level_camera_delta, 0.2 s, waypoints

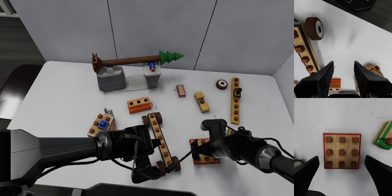R 219 645 223, -2 97 25, 100 1 6, 99. L -34 610 208, -7 97 23, -96 0 -29, 45. Camera 697, 0 82 57, 100 0 0

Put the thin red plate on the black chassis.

R499504501501501499501 L500500500500500500501
